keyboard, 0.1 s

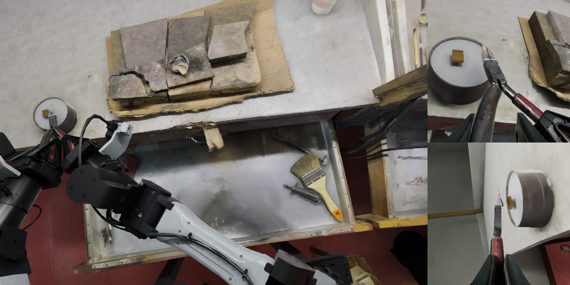R -300 493 91, -77 24 59, 15 97 -20, 9. L -346 498 81, 5 51 86, 93 -34 15, 32. Camera 804, 0 98 18, 100 0 0

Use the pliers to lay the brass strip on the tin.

R> a1 f3 s1 x9 L> f4 s1 x1
